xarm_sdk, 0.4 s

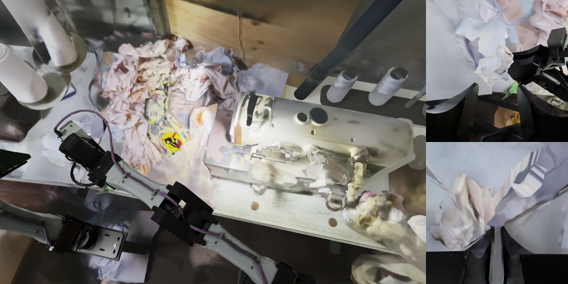R 244 359 19, 40 68 -62, 86 -51 1, 8. L 162 487 130, 83 -35 -43, 12 -65 75, 50. Camera 7 -95 867, 39 9 -91, 21 -98 0
right.set_servo_cartesian([243.7, 358.8, 18.8, 179.5, -51.8, 60.0])
right.set_gripper_position(78)
left.set_servo_cartesian([162.1, 486.7, 130.2, 120.1, -30.0, 51.0])
left.set_gripper_position(491)

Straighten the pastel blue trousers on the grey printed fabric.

right.set_servo_cartesian([242.4, 351.0, 22.0, 179.5, -50.3, 60.2])
right.set_gripper_position(76)
left.set_servo_cartesian([162.2, 486.7, 130.4, 120.0, -30.1, 51.1])
left.set_gripper_position(493)
